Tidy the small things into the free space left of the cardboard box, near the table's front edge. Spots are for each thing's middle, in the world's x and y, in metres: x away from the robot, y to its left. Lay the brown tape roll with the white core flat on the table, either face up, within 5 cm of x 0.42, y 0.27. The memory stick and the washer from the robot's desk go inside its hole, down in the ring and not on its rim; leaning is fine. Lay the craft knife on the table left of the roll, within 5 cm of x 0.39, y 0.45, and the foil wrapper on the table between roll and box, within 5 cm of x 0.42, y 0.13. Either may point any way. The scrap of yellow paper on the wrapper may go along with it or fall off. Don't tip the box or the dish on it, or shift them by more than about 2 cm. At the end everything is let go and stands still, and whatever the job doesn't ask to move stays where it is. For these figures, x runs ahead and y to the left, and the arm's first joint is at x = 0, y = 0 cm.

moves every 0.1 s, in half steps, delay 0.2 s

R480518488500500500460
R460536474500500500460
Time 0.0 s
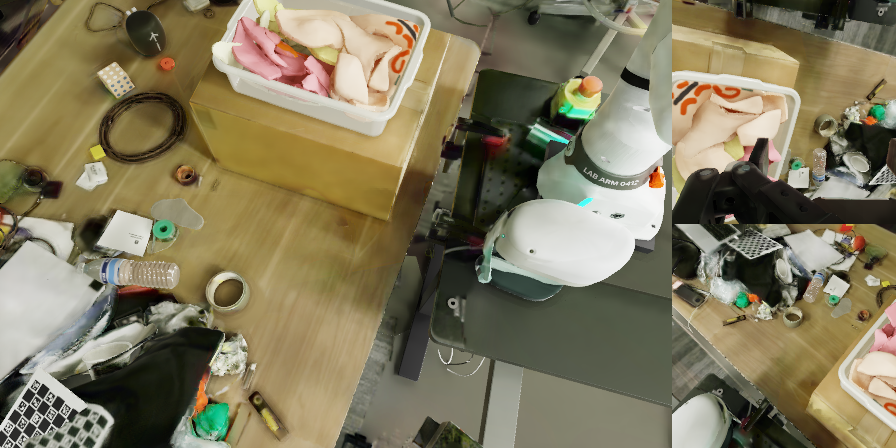C567 R542596390483594472489470405085e652540341

R456538473500500500460
R444546465500500500469
R436550461502500500478
R429554456502502500487
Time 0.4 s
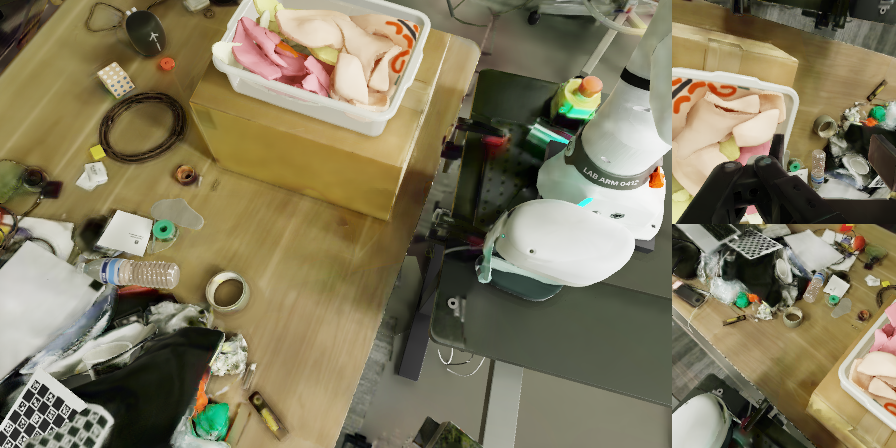C567 R538601387484595472490470405056e651539342

R444542463
R444544463502502498500
R440546464502500498500
R431552458
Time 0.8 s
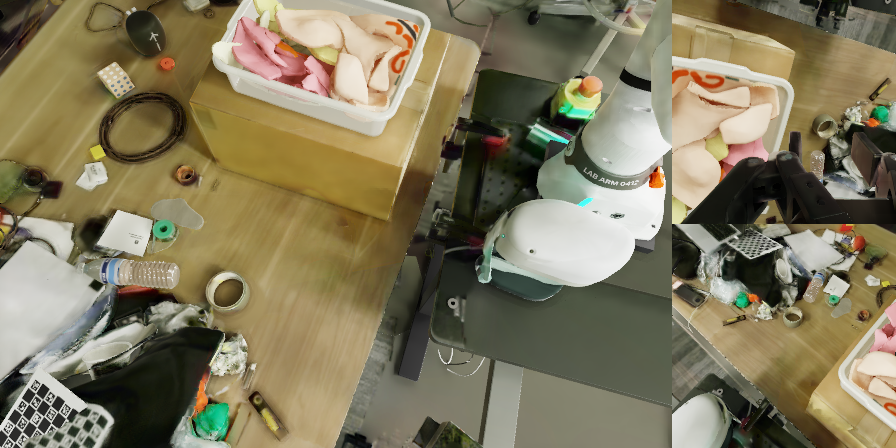C567 R530609382485595473491472405042e647536344

R442544465502500498500
R442546465
R438548464504500499500
R431554458504500499500
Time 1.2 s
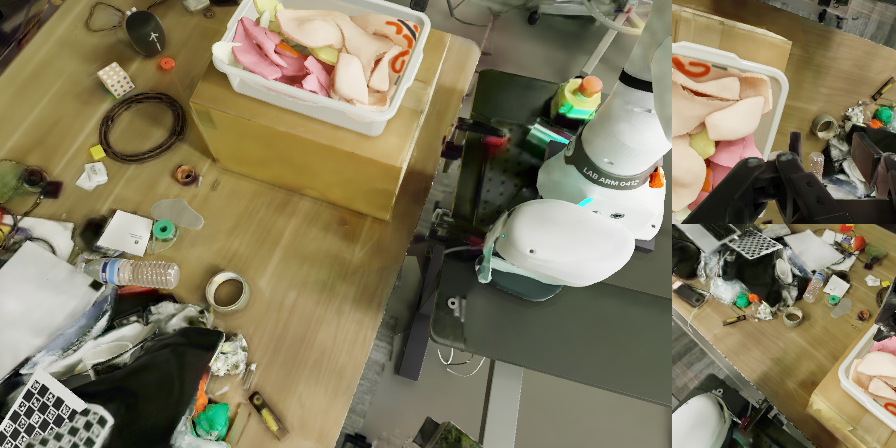C567 R521617376486596475493474404042e640533347

R444544465
R442546465502500498500
R438548464502500498500
R431554458504500499500
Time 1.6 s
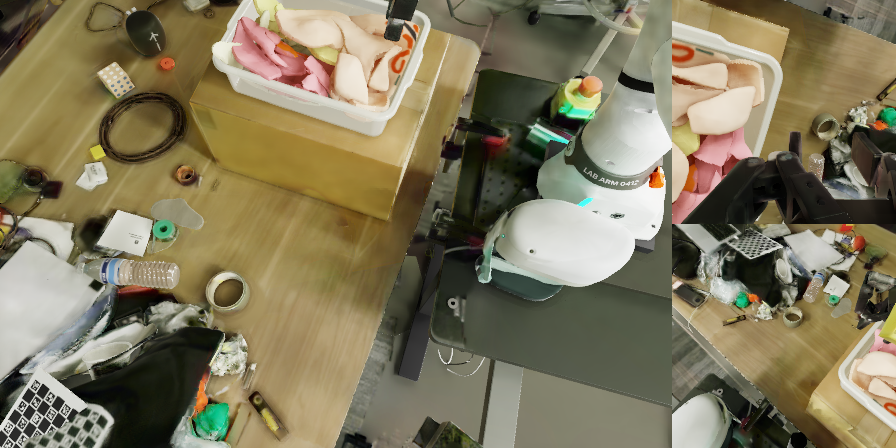C567 R514623371487596477494476403042e633530349

R442544465
R438546464503500496500
R434546463503500496500
R424550461504500499500
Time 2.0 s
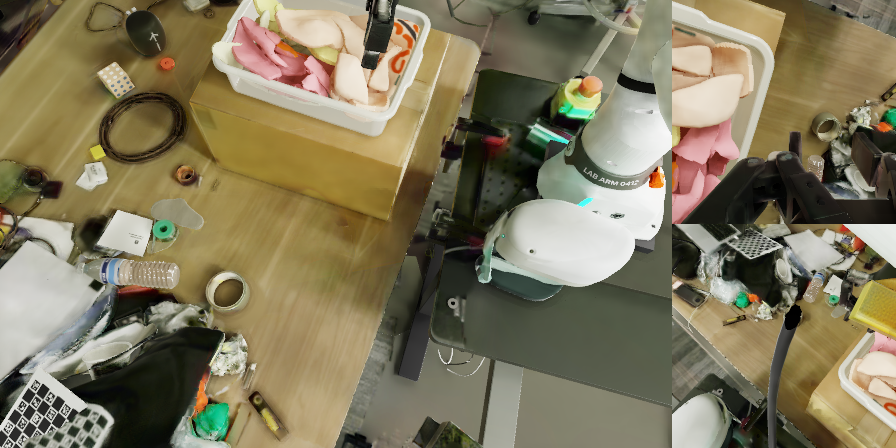C567 R507631366489597479496478403042e624527350

R435540467
R431544467502500498500
R429546464502500498500
R420550460503500496500
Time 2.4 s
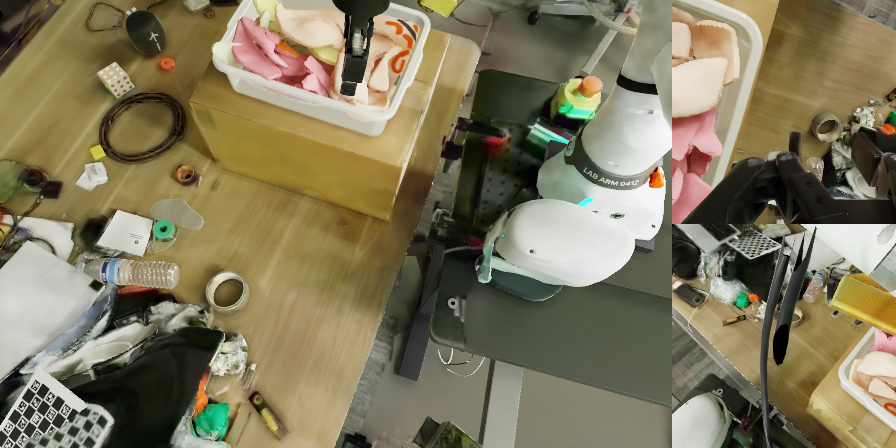C567 R499638361490598481497480402042e613526351

R433540465
R429544464502500498500
R425548464504500499500
R420552458
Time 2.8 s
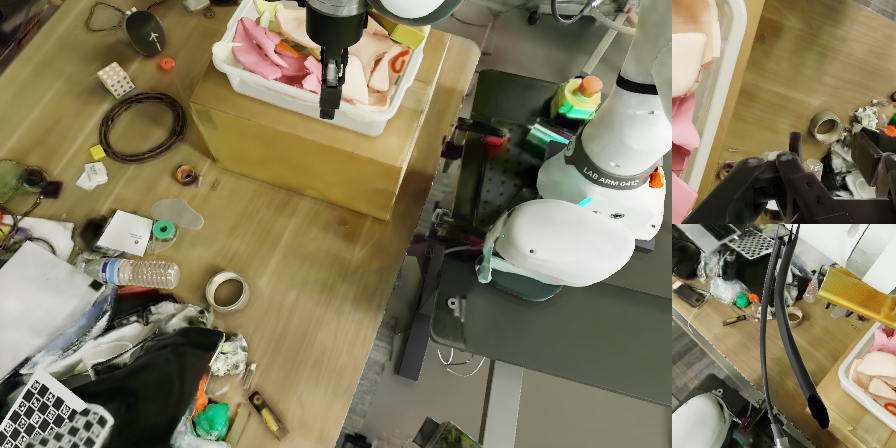C567 R491645356491598483499482402042e601526351

R431544465502500498500
R429546464502500498500
R425550464502500498500
R420554458504500499500
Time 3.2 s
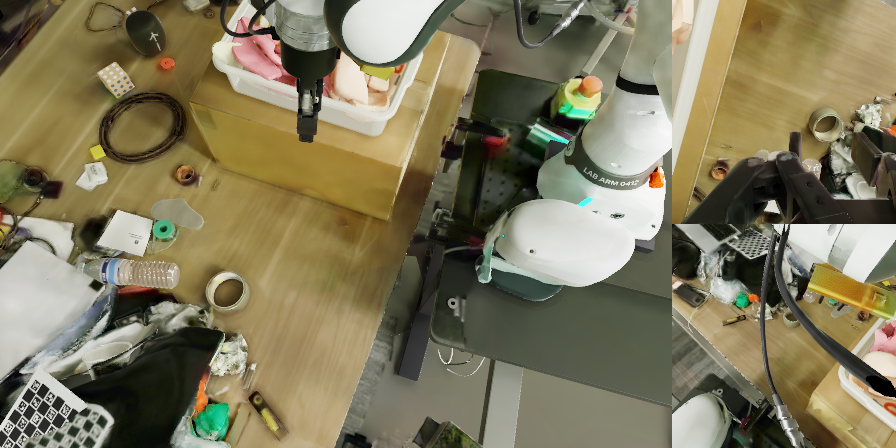C567 R482653351493599485501485401042e588528350

R431544465
R429550464504500499500
R429554466504500499500
R423560465506498499500
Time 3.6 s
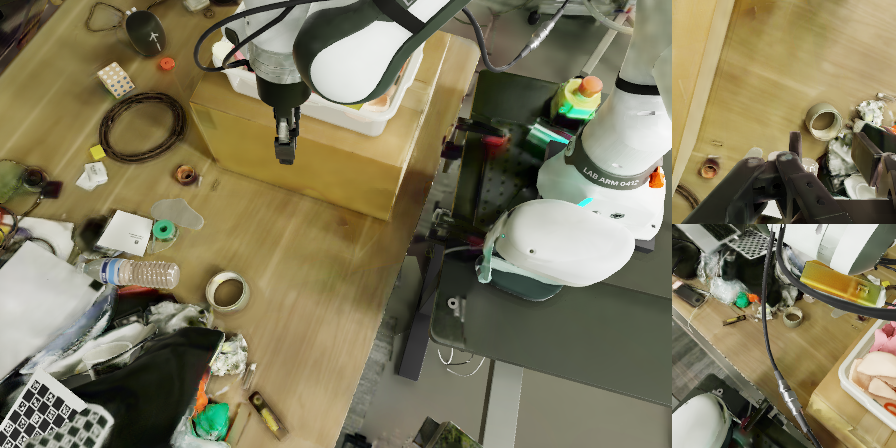C567 R474661345494599486502486401042e577531349

R434550471506498499500
R434556471506498499500
R432560471506498499500
R429566468506498499500
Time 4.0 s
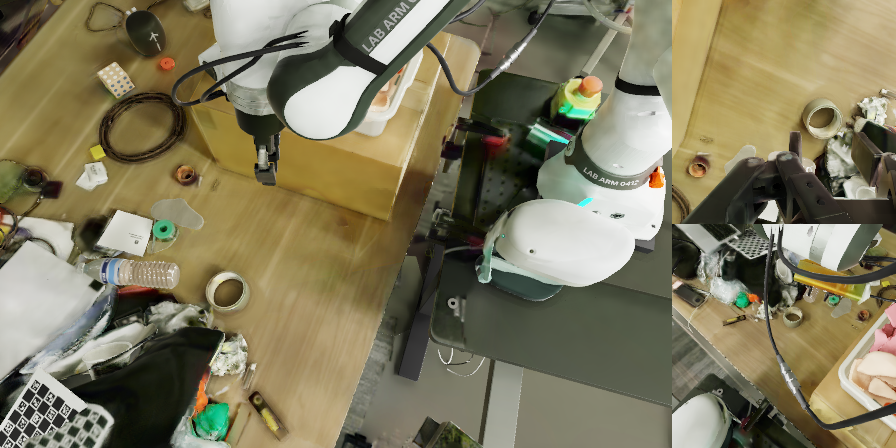C567 R468668341495599488504488401042e568535347

R438556474506500499500
R438562474506500499500
R435566476506500499500
R432574473506498499500
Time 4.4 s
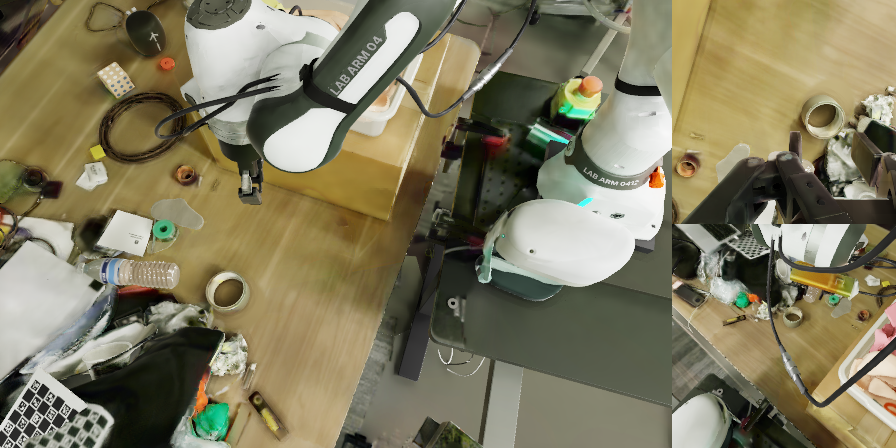C567 R461677337496599490505490401042e558541345

R441562479506498499500
R443568479506498501500
R443572481508498501500
R441580479508498501500
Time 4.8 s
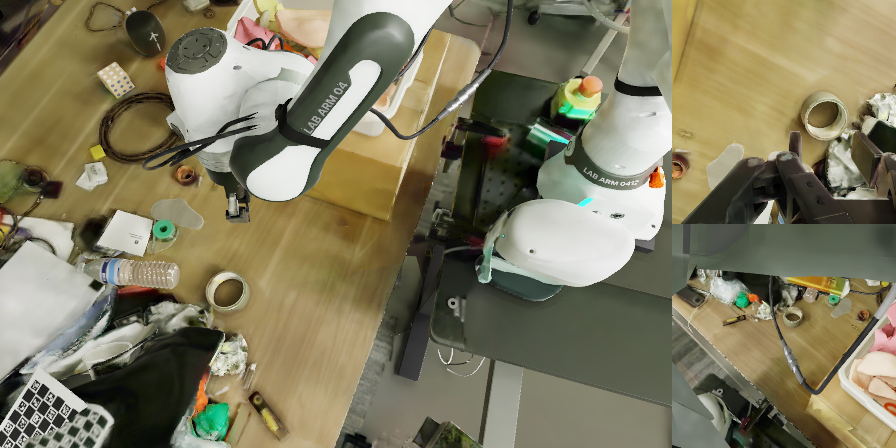C567 R455686333498600492507492401042e549549343

R448566482506500501500
R448572486506500501500
R447576488508500500500
R445584490508498500500
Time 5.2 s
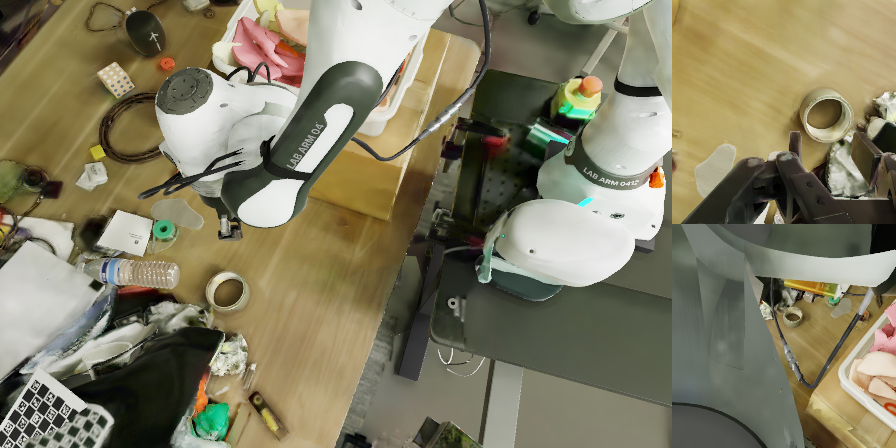C567 R451697330499600493509493401042e542557341

R453570491508498501500
R455576491508498501500
R455580491508498501500
R453588491508498501500
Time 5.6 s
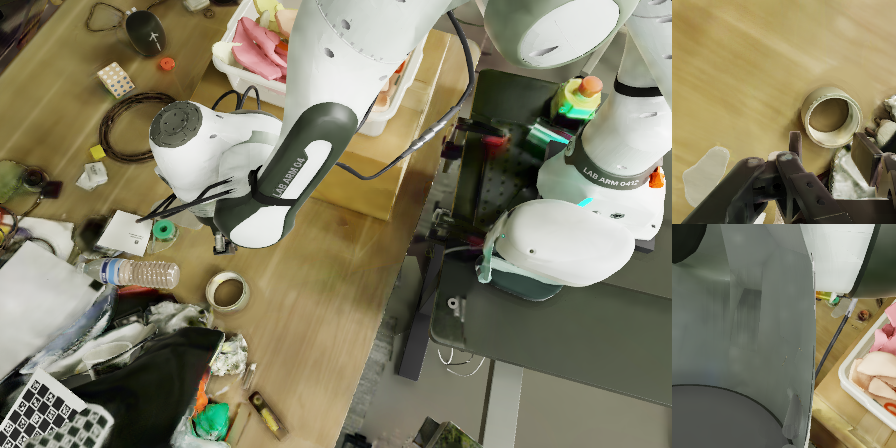C567 R446708328500600496510496401042e536567339

R456572494508500501500
R458576494508500501500
R460574497506500503500
R460572497506500503500
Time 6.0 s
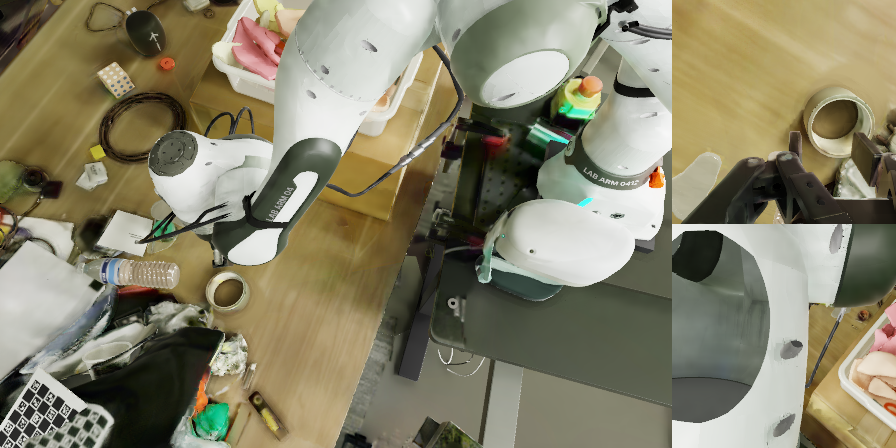C567 R443719327501600498512497401042e531577337

R466556498
R466550498
R468540498
R470536498
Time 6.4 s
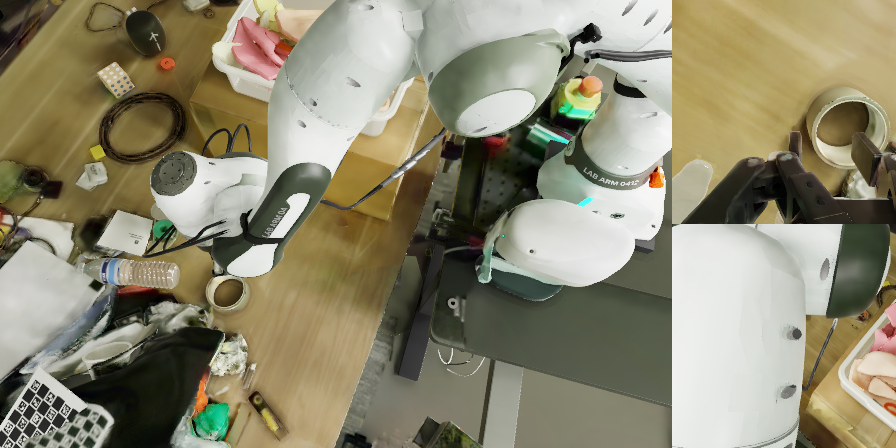C567 R441729326502600498513498401042e528586336

R474532499
R476528499
R478520500
R480518500
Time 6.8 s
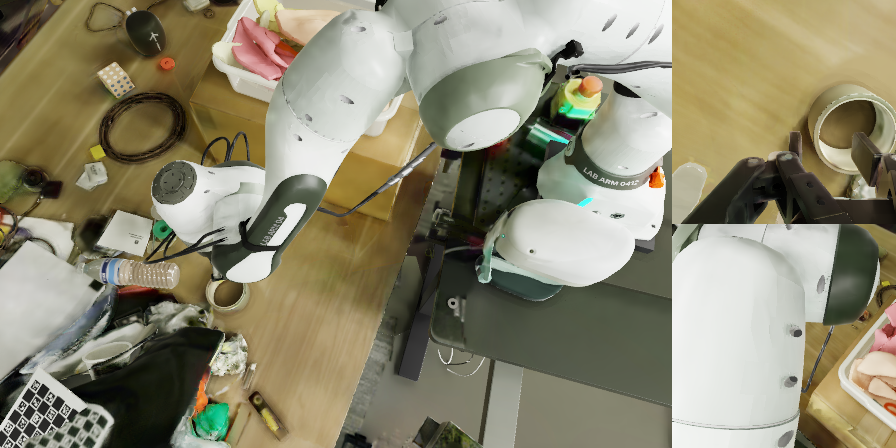C567 R440733326501600498513498401042e527591336

R480516500
R480518500
R482518501
R484514501
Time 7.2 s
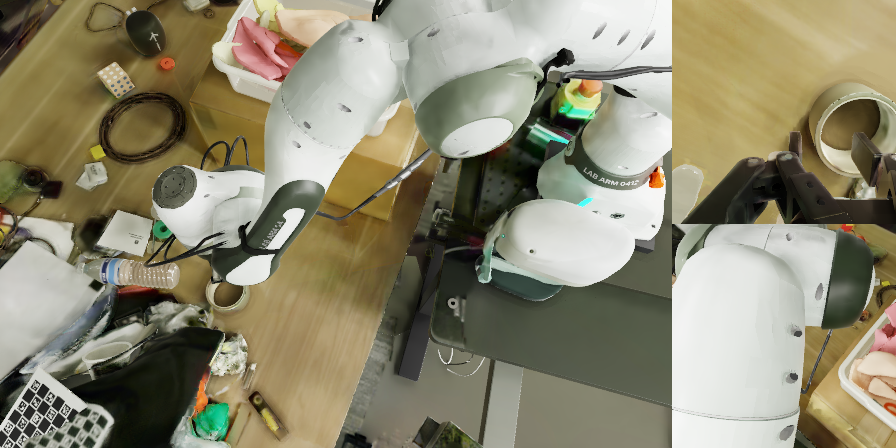C567 R439736326501600498513498401042e527594336

R486508501
R486504501
R486500501
R489500502
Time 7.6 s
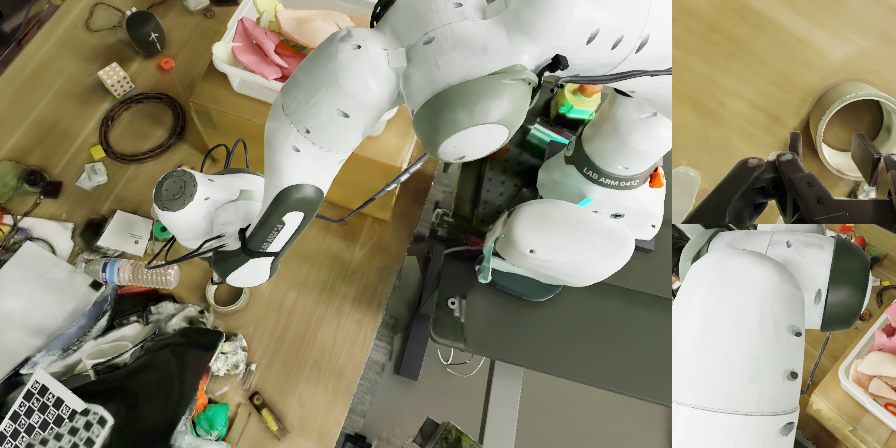C567 R438737326500600499512499401042e526596336

R494502501
hold
hold
hold
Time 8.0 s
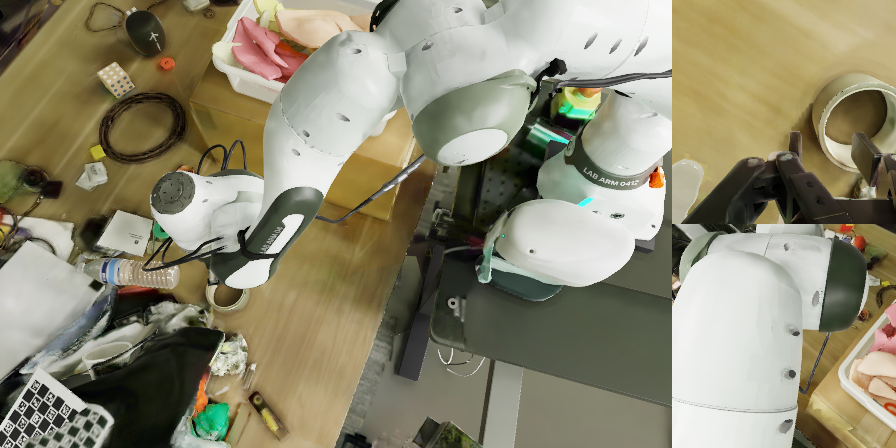C567 R436738326499600500512500401042e526596335

hold
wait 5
R500518498
R497536495
R495536495
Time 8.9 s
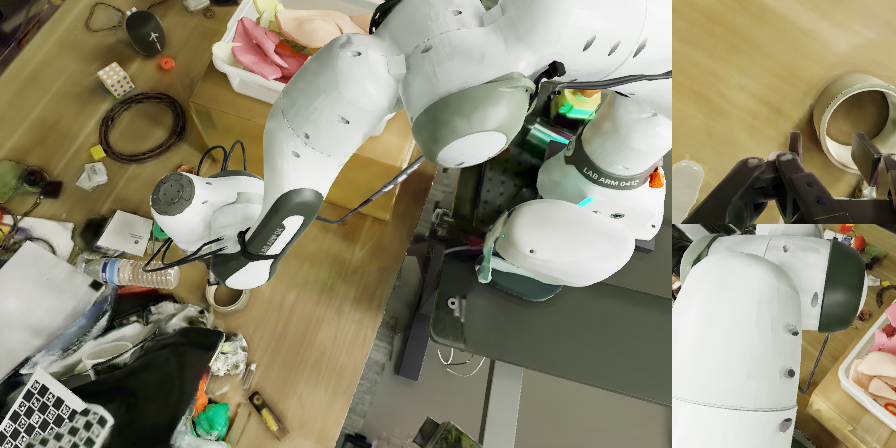C567 R437738326500600500512500401042e526598335

R495544495
R493544495
R493540495500500500500
R491536496
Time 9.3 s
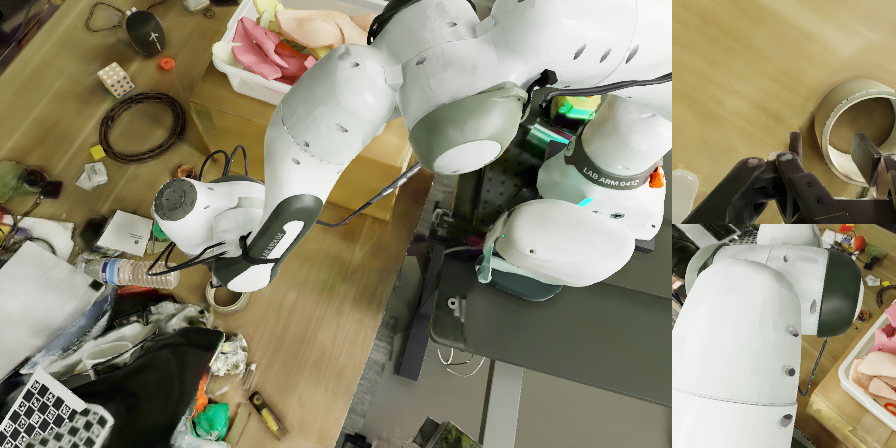C567 R437743326501600500512500401042e526602335

R491530496
R493528497
R493524497
R494524499
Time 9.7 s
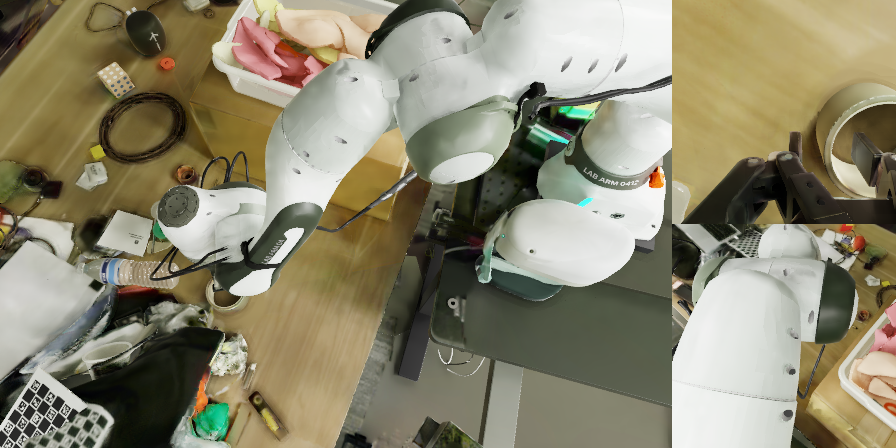C567 R437748326501600501512500401042e526606335

R494522499
R494518499
R494512499
R496508499
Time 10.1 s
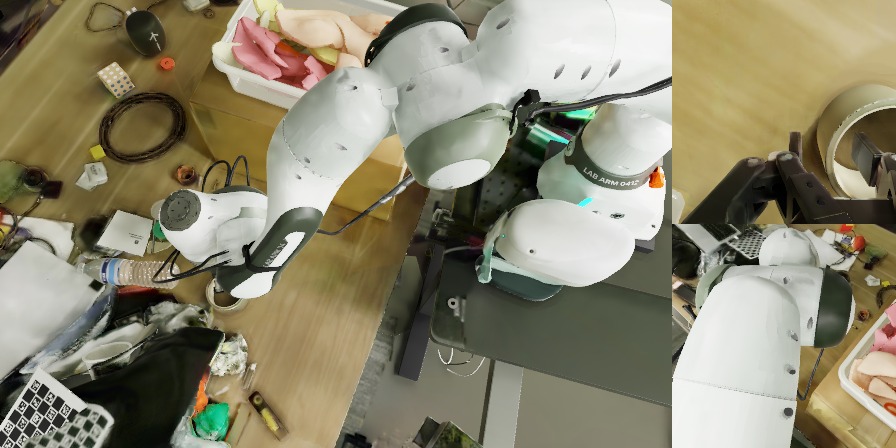C567 R437750325501600501512500401042e526609335

R496504499
R496504499
R498502500
R498502500
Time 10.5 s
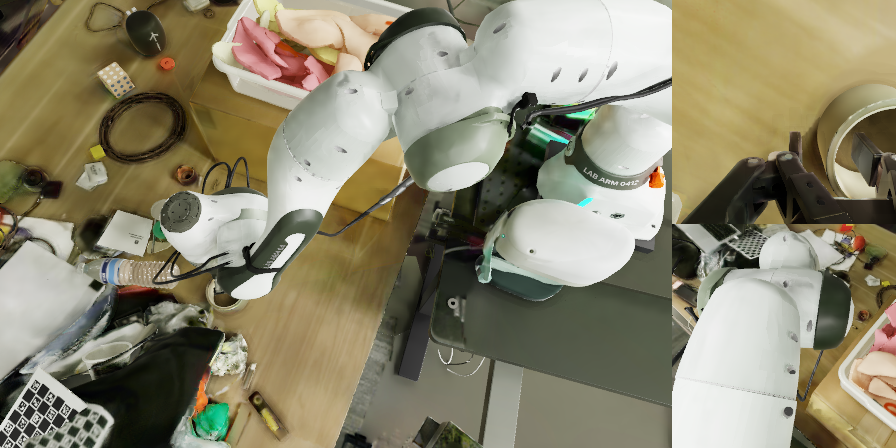C567 R436751325501600501512500401042e526610335

R500502502
hold
hold
hold
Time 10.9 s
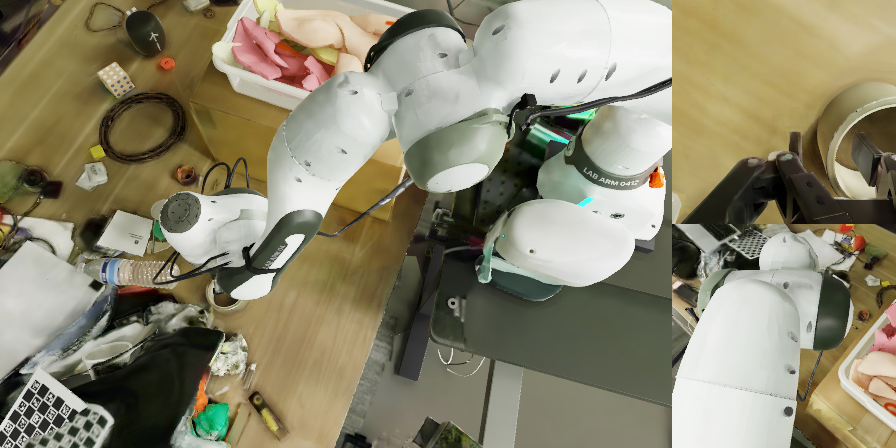C567 R436751325501600501512500401042e526611335

hold
R500500500498500500460
R500500500498500500460
R500500500498500500460
R500500500498500500469
R500500498498500500478
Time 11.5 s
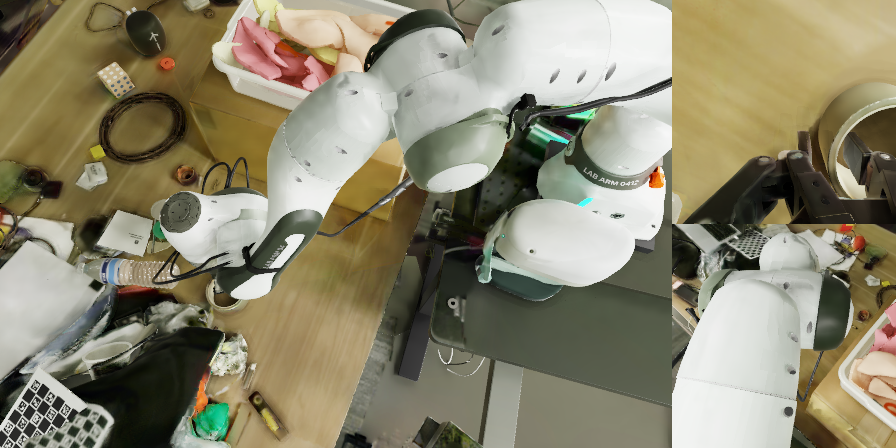C567 R436751326501600501512501401017e526611335

R501500496498500500487
R501500496498500500493
R501500496500500500493
R501500496500498500493
